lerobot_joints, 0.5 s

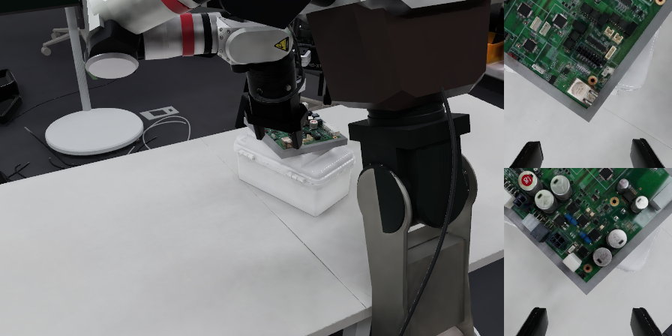R joints -78 -50 71 -78 86 -71 1, 368 -125 190, -20 22 -95, 75 66 -1, 69. L joints -61 50 -81 -140 -148 -80 -138, 171 67 195, 14 -22 -97, -84 -55 0, 70. Camera -630 563 691, 75 -41 -52, -48 -88 0
{"right_j1.pos": -77.7, "right_j2.pos": -50.3, "right_j3.pos": 70.6, "right_j4.pos": -78.4, "right_j5.pos": 85.8, "right_j6.pos": -71.0, "right_j7.pos": 0.7, "right_grip.pos": 80, "left_j1.pos": -61.1, "left_j2.pos": 50.3, "left_j3.pos": -81.0, "left_j4.pos": -140.3, "left_j5.pos": -148.0, "left_j6.pos": -80.1, "left_j7.pos": -138.0, "left_grip.pos": 80}

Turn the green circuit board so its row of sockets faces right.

{"done": true}
